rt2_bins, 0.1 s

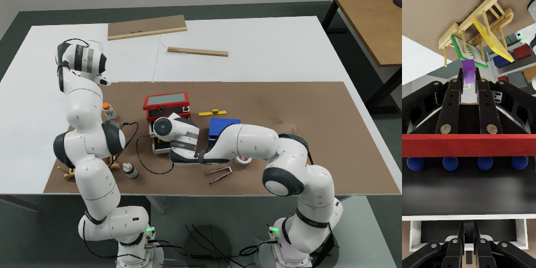R 444 211 130, 42 5 -91, 12 -99 1, 13. L 489 609 248, -64 25 -73, -52 -84 16, 19. Camera -143 49 1130, 51 0 -86, 0 -100 -1

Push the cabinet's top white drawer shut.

0 136 129 128 128 128 128 254 128 128 128 128 128 128 255
